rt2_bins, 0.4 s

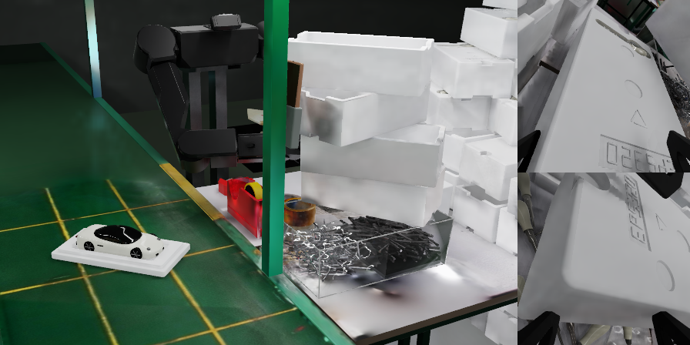R 378 274 105, 19 85 -49, 85 10 52, 73. L 367 407 144, 92 -5 -38, 18 -82 54, 100. Camera 1963 -721 793, -86 38 -35, 41 91 0

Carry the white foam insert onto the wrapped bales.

0 170 128 117 126 135 121 65 167 139 122 131 135 134 4
